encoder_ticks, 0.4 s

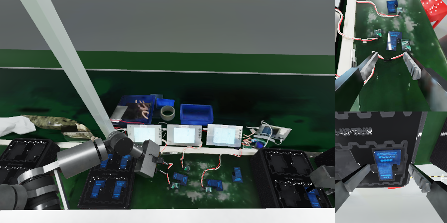R joints 149 -13 -7 111 74 -64 -135, 228 -593 157, -13 1 -99, -13 -99 1, 66. L joints -110 -101 149 -59 -47 53 60, 349 18 81, -13 -63 -77, -98 20 0, 43. Torso joints 33. Base. Camera 83 -1 848, 63 0 -78, -1 -100 -1
3739,1902,1972,3308,2888,1319,509,66,795,900,3741,1381,1518,2655,2730,43,33,0,0,2048

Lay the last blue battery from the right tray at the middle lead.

3735,1901,1971,3300,2889,1328,493,66,795,900,3741,1381,1518,2655,2730,42,33,0,0,2048
